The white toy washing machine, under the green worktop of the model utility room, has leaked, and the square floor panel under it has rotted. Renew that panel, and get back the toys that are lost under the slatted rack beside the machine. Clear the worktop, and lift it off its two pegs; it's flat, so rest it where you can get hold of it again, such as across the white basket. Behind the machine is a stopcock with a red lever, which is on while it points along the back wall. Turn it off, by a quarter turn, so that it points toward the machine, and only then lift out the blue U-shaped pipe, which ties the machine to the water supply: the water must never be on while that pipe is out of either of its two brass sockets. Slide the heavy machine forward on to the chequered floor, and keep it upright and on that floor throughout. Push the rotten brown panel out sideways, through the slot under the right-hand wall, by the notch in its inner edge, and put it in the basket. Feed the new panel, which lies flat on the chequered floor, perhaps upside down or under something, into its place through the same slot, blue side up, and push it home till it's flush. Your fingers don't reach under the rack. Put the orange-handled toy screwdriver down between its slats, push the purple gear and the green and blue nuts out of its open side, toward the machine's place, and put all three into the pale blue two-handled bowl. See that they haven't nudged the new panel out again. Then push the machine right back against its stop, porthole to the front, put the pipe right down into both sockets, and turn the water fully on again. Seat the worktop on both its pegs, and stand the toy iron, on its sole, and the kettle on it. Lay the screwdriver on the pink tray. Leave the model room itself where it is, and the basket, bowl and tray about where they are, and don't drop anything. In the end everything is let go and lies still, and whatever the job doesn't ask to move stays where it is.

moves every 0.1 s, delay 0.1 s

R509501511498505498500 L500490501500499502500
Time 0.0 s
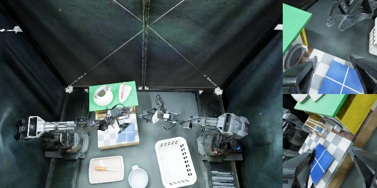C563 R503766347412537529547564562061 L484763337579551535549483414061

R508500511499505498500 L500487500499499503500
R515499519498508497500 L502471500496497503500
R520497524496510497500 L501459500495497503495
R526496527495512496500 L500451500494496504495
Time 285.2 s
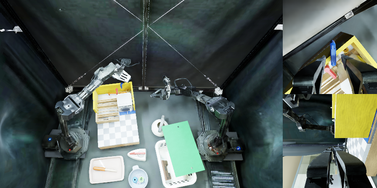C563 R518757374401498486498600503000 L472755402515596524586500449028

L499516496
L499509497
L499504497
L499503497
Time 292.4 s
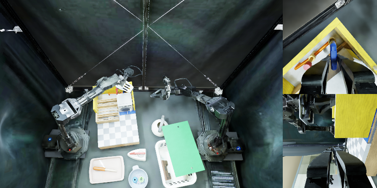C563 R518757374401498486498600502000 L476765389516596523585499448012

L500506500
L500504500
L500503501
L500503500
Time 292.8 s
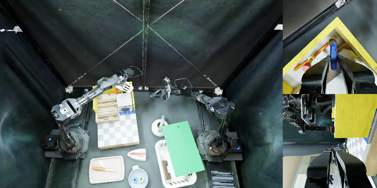C563 R518757374401498486498600503000 L476766389516596523585499448012

L500502501
L500502501
L500502501
L500502500
L500502500
L500502500
L501502500
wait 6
L500501500500500501514
L500501500500500501507
hold
L501498499
L500498499
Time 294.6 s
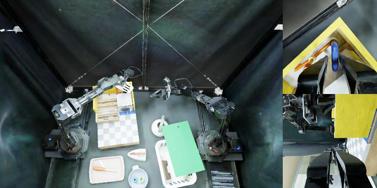C563 R518757374401498486498600503000 L476767390514596523585500448019

L501498499
L501497500
L501489499
L500479499
L493481497495501503492
L486485495490501505492
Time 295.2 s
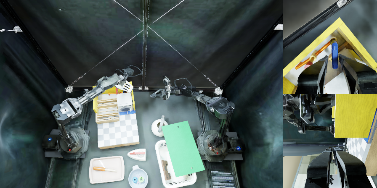C563 R518757374401498486498600503000 L475764389514597522586500448017

L480493495486500508492
L477499498485499509495
L479506498487500508491
L483512497489500506495
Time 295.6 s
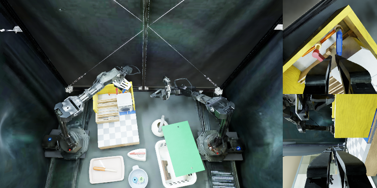C563 R518757374401498486498600503000 L470761387506599510585500448005

L490519498493500504500
L495523499497500502500
L497518499
L498512499
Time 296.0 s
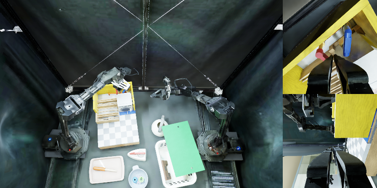C563 R518757374401498486498600503000 L467766387501600502586500448000

L497507499
L497506497
L498505498
L498505498
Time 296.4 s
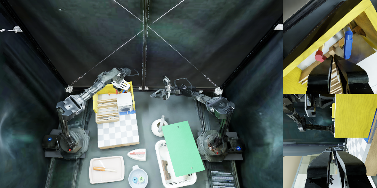C563 R518757374401498486498600503000 L467767387501600502586500448000

L494503495
L490502493
L486499494
L484495495
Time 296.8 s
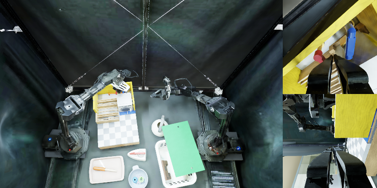C563 R518757374401498486498600503000 L465770386500600500585500448000

L483495497
L483496498
L484496501
L482496506
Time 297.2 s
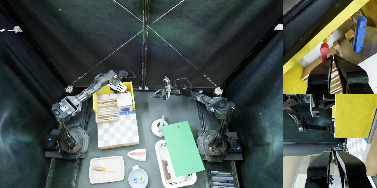C563 R518757374401498486498600503000 L461770384500600500585500447000

L482496512
L482496515
L486496512
L492496507
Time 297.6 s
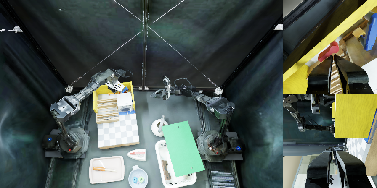C563 R518757374401498486498600503000 L457770386500600499585499447000

L492496507
L492496507
L492496508
L492496507
L493489500
L494482493
L498468491
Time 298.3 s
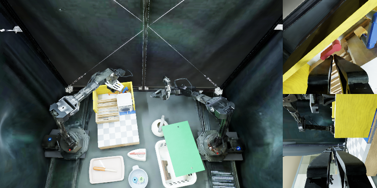C563 R518757374401498486498600503000 L455768387500600500585500448000

L504458487
L508457488
L509460490
L510473492
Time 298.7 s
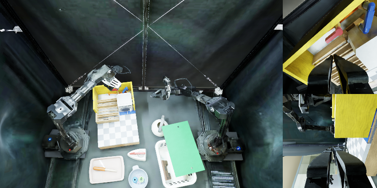C563 R518757374401498486498600503000 L453757385499600499586501449000

L508485493
L509492493
L509494493
L509494494
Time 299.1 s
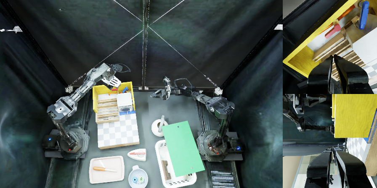C563 R518757374401498486498600503000 L453753384499600499586501449000

L509494494
L507495495
L503497497
L501498499
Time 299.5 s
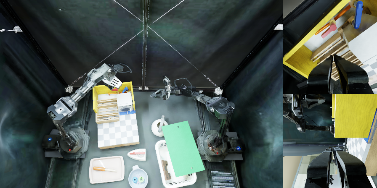C563 R518757374401498486498600503000 L455752383500600500585500448000

hold
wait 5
R503500491503492499514 L502495494505496498514
R507502481506485498507 L503490488511491497510
R512503478507481499506 L503488482514488496517
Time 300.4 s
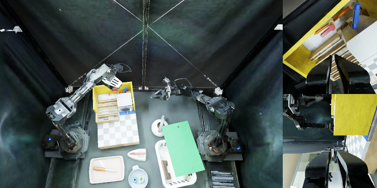C563 R518757371402500480499600505006 L456750382502600504588500452007

R516507478507480499500 L503489481515488496509
R518513478505480498505 L502490482515488497515
R521517479505479498500 L502492483515488498511
R523519480504478498507 L501492483515488498516
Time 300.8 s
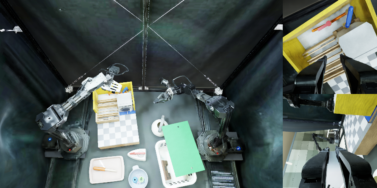C563 R524758362410503456497599513011 L458744376506597524595502468026

R526519482503479498505 L501492483515488498511
R530520483501479497507 L501492484516488498516
R532520484501479497505 L502493484516488499511
R535521486500478497507 L502493484516488499516
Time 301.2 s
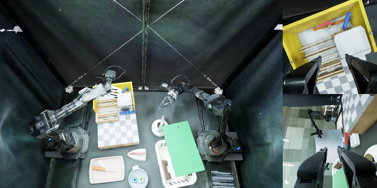C563 R533764354425507434496599516019 L459738369507590543599500485046

R537521488499478497505 L502493485516488499511
R538520490497478497507 L499498491510493501506
R539520492496479497505 L498504498505498504500
R527514497497487498500 L496507503502499504500
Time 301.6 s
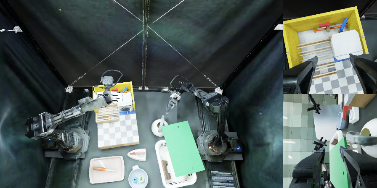C563 R546769348446509416494599514028 L461734363505583556600496496059

R528513499496487497505 L496508504501499504500
R533516500496485496505 L497509503500499504500
R526513501496488497500 L498509503500500504500
R525512502495489497505 L498508503500500503500
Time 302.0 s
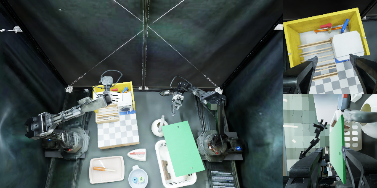C563 R556773346463507407495599509033 L460734364504582557600497497059

R524513502495489497505 L498506502
R524514502495490497500 L500504502
R520511502496492498500 L500502501
R514511501497494498500 L500501501
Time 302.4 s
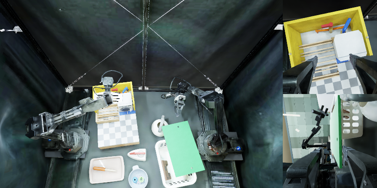C563 R564776346476504403497600505038 L460736364502582557600499497059

R511511499497495499500
R508511498497496499500
R507510497497497499500
R506509496498497499500
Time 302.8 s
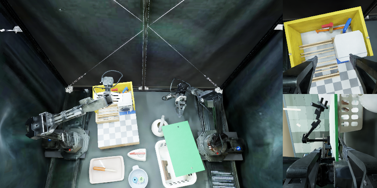C563 R568779346481502402498600503038 L460736364502582557600499497059

R506508495497497498500
R507509495497498498500
R505508496497499499500
R503506496497499499500
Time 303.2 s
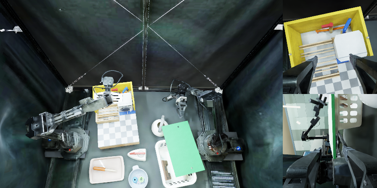C563 R570780345484502401499600503038 L460736364502582557600499497059

R502505497
R501504497497500499500
R501504498
R501504498
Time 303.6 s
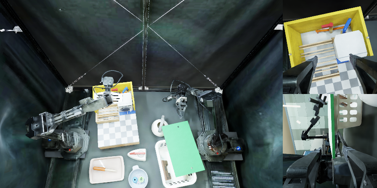C563 R570781344485502401499600502038 L460736364502582557600499497059

R500503499
hold
hold
hold
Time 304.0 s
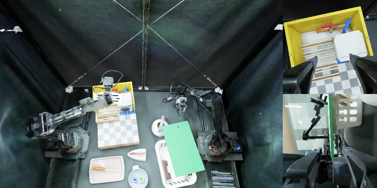C563 R571782344485500401500600500038 L460736364502582557600499497059

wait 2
R500500489500497500500
R500502478500494500500
R498500471501492501500
R497498470502492501500
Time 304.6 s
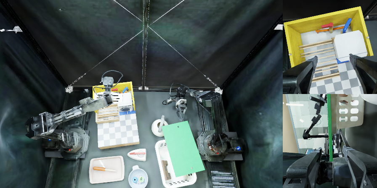C563 R571783340488498401500600498038 L460736364502582557600499497059

R499497480502495500500
R500497491502498500500
R501497499
R501497501
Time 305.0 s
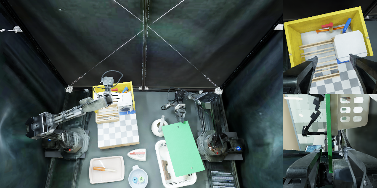C563 R570783333493498400500600498038 L460736364502582557600499497059

R500496501
R500496501
R501497501
hold
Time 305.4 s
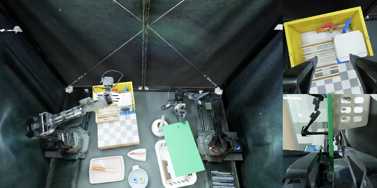C563 R570782333493499400500600499038 L460736364502582557600499497059

hold
R500500500500500500462
R500500500500500500462
R500500500500500500477
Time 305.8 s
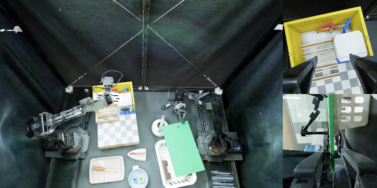C563 R570782333494500400499600500016 L460736364502582557600499497059

R500500500500500500494
R500500500500500500494
R500500500500500500495
R500494500
R500487500
R500477500
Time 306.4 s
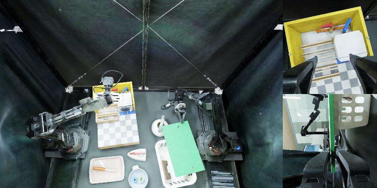C563 R570781333494500400499600500007 L460736364502582557600499497059

R500470500
R499479500
R500489500
R500496500
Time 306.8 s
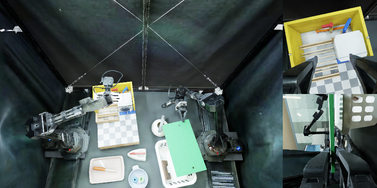C563 R570774333494501400499600501007 L460736364502582557600499497059

R500497500
R499497501
R499498501
hold
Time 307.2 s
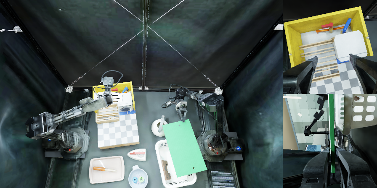C563 R570773333494500400499600500007 L460736364502582557600499497059

hold
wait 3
R499489503500506500494
R498478506500513500494
R496476512500520501494
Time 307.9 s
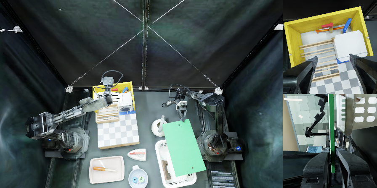C563 R570771334490500401500600500007 L460736364502582557600499497059

R495480515500522501494
R493485518500523501494
R493487518500523500494
R490488519500524501494
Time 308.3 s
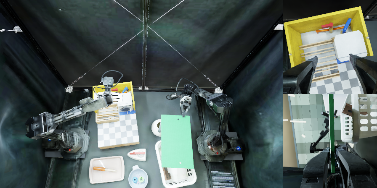C563 R568764339464500407500600500007 L460736364502582557600499497059

R489489519500524501494
R485488519500523501494
R483489519500523500494
R479489518500523500494
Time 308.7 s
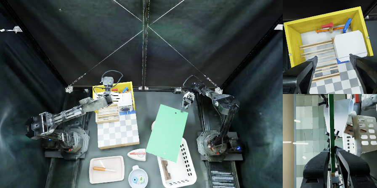C563 R564759346439500421499600500007 L460736364502582557600499497059

R477490518500524501494
R472490518500524501494
R471490518500524500494
R469490518500524500494
